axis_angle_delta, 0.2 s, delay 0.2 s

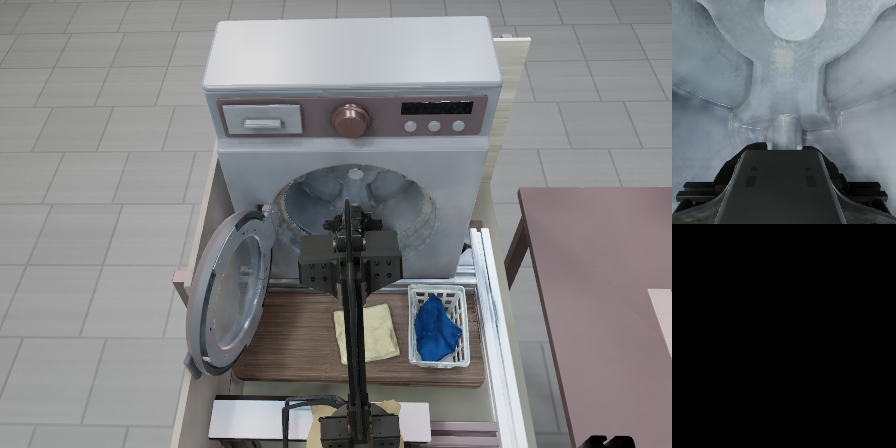R 393 15 134, 78 -1 -62, 1 -100 2, 21. Camera -201 -3 927, 59 5 -80, 3 -100 -4

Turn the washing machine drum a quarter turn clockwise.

position: -0.1 2.8 -0.2; rotation: 1.00 0.08 0.04 16.6; gripper: 1.6
